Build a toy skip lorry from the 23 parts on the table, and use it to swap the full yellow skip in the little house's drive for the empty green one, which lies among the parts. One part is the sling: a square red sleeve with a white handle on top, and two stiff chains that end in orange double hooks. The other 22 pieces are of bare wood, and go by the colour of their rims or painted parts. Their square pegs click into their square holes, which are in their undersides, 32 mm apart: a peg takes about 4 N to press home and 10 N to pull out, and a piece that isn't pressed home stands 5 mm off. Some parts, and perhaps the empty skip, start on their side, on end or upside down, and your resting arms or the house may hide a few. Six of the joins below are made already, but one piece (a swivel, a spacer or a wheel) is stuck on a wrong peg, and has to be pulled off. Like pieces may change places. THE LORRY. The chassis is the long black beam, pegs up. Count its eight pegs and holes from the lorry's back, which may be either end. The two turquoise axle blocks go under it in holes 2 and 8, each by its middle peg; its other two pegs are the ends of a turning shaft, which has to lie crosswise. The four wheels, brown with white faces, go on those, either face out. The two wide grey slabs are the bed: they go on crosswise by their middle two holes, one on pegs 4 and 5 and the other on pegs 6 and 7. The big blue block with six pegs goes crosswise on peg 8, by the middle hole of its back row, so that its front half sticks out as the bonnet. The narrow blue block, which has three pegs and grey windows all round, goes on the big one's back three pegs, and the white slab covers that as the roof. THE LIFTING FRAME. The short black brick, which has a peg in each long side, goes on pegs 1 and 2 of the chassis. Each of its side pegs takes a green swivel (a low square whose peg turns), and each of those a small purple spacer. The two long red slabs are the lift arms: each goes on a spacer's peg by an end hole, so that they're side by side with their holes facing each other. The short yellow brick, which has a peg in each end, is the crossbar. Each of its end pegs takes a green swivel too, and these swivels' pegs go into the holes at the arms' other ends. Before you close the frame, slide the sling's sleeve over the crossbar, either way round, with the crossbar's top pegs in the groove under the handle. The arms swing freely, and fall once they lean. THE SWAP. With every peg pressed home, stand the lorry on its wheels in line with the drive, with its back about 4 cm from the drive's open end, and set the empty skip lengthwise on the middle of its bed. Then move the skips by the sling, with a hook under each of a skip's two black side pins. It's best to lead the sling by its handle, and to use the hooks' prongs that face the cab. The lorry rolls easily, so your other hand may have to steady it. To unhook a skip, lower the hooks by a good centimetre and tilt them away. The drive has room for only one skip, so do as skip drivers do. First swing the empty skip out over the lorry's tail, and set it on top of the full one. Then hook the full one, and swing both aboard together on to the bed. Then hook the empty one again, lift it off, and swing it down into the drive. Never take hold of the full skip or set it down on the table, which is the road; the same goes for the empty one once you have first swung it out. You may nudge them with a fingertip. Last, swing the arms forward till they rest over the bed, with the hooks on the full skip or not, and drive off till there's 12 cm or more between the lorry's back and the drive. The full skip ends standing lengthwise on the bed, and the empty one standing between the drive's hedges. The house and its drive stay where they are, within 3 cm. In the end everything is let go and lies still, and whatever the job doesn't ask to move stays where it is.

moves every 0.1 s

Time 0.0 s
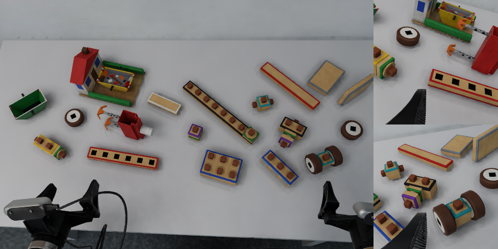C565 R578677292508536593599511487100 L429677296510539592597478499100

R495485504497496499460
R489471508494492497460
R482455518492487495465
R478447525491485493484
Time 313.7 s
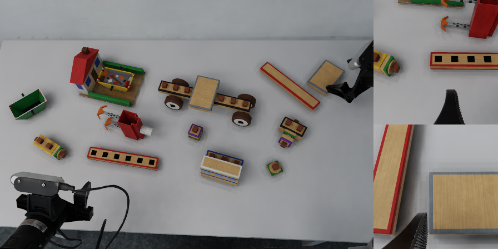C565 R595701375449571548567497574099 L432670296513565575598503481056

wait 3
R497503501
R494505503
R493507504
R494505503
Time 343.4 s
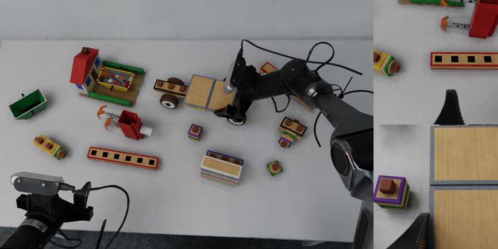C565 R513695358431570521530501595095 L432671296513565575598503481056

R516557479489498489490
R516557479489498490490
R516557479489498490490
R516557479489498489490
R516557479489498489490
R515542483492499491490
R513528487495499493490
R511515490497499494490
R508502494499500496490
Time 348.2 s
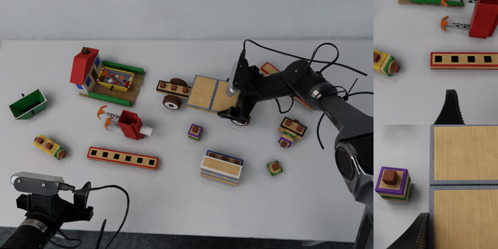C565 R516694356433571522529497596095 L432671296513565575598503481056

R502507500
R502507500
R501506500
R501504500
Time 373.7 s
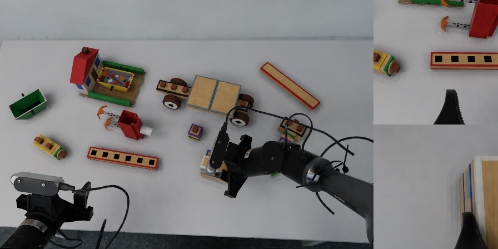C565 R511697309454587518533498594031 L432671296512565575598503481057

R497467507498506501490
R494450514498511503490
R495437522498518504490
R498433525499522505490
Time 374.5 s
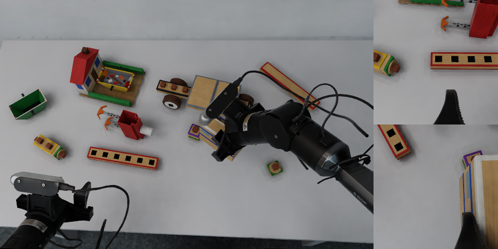C565 R511669321460586531567504574031 L432671296512565575598503481057

R516461521500525502490
R517467522500525501490
R517476523500526500490
R517483525499526500490
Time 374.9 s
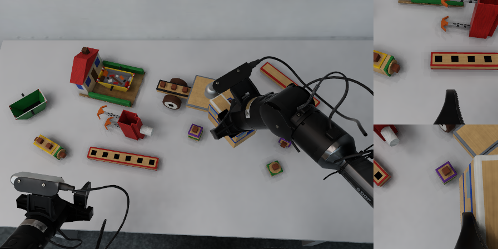C565 R515661328470587539584505553031 L432671296512565575598503481057

R516492526499526499490
R516497526499526499490
R515502527499526498490
R515505528500526498490
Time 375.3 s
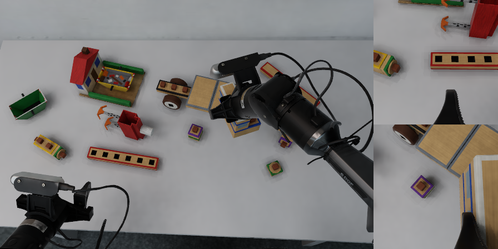C565 R518664336484589542596504528031 L432671296512565575598503481057

R516507529500526498490
R516508529501526498490
R516507529503526497490
R517506528504525497490
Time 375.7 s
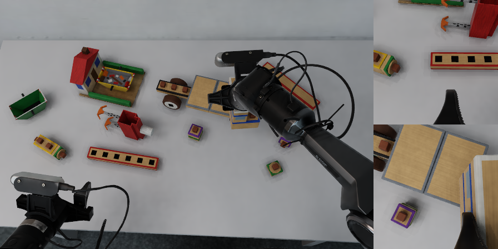C565 R521671344499590543600501501031 L432671296512565575598503481057

R514500520504518498490
R513499518504516499490
R512497517505516499490
R513497518505516499490
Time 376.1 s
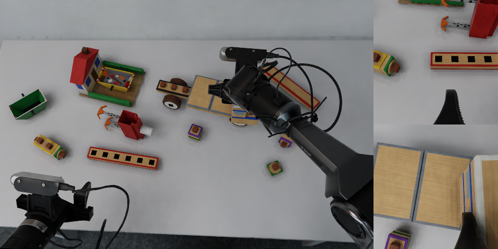C565 R524675349508589544599499484031 L432671296512565575598503481057

R512496515504513499490
R510495511504509499490
R510495509504507499490
R510496509504506499490
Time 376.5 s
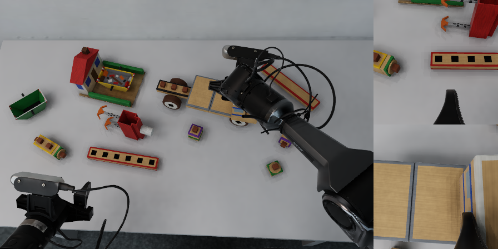C565 R525677351513588545597498476031 L432671296512565575598503481057

R509497509504506499490
R508498509504506499490
R508498509504506500490
R507495507503504500490
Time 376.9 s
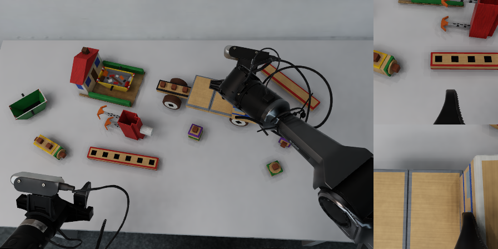C565 R526679352516588545596498471031 L432671296512565575598503481057

R506494506503502500490
R506493505503502499490
R506493505503502499490
R506493505
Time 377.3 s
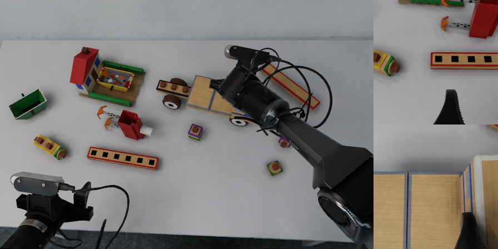C565 R526679353516587546596498470031 L432671296512565575598503481057

R506493504
R505493504
R504494503
R503495502
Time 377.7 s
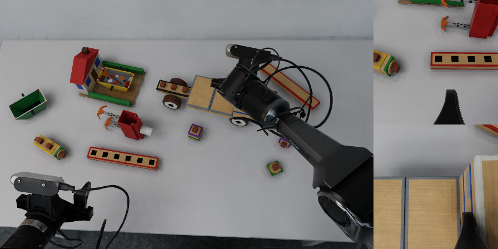C565 R527678353517587547595497470031 L432671296512565575598503481057

R502496501
R501496500
R500496500
R500496500
R500497500
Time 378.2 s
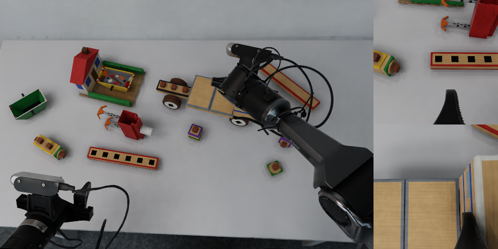C565 R527678354517586547595498469031 L432671296512565575598503481057

hold
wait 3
R503502500
R505503499500501501490
R507504499
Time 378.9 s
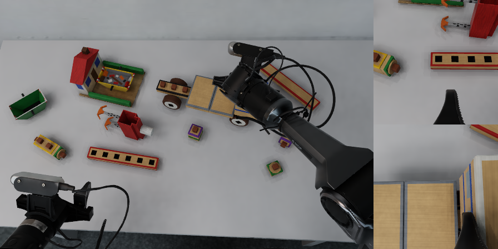C565 R528677354517586547595498469031 L432671296512565575598503481057

R505507499
R502508500
R499508500
R498508500
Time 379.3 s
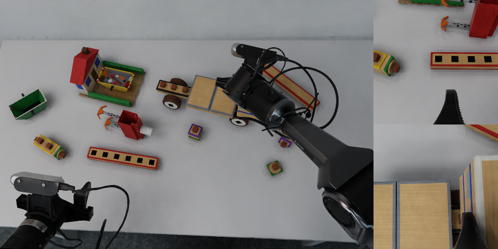C565 R530678353518587547595498468031 L432671296512565575598503481057

R498507500
R498506501
R498505501
R498505501
R498505500
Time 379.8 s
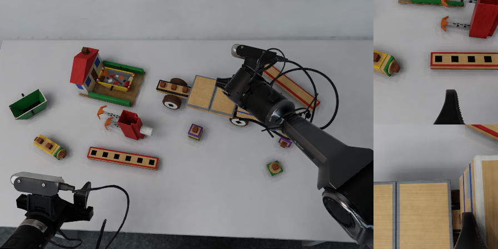C565 R530679353518587547595498468031 L432671296512565575598503481057

R498505500
R499504500
R499503500
hold
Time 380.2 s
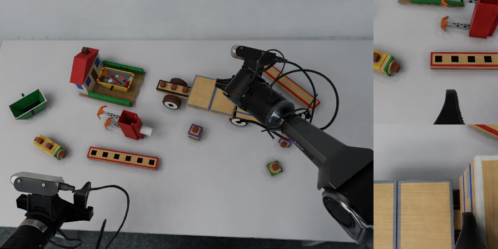C565 R529679353517586547595499468031 L432671296512565575598503481057

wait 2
R497502499
R495502499500499500490
R493502500
R492501501
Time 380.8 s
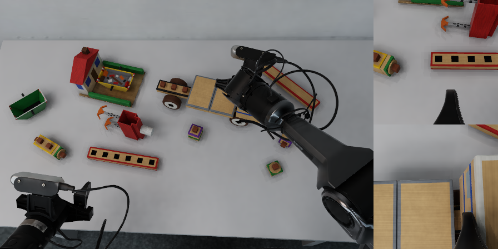C565 R529680354517586547595499468031 L432671296512565575598503481057

R492500501
R493499500
R496501500
R497504500
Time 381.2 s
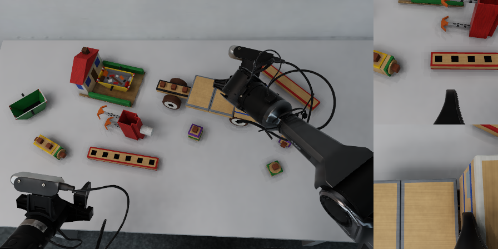C565 R528680354517586547595499468031 L432671296512565575598503481057

R497503500
R497503499
R497503499
R497503499
R497503498
R497503498
R497503499
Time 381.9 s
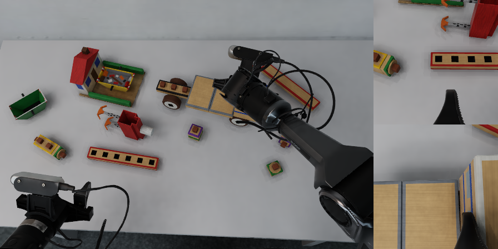C565 R528680354517586548595499468031 L432671296512565575598503481057

R498503499
R498503499
R498503499
R499503499
R499502499
R499502499
R499502499
R499502499
R500502499
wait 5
R500496500
R500490500
R500491500
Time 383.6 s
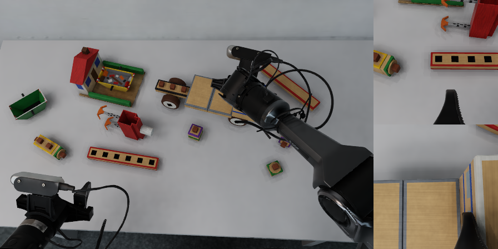C565 R527681354516587548595500468031 L432671296512565575598503481057

R502491499
R503489500
R503486500
R504486500
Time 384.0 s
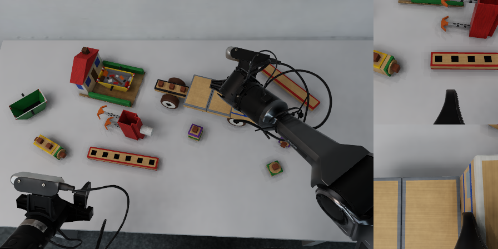C565 R526682354516587547595500468031 L432671296512565575598503481057

R504486500
R503490500
R502494501
R502497501
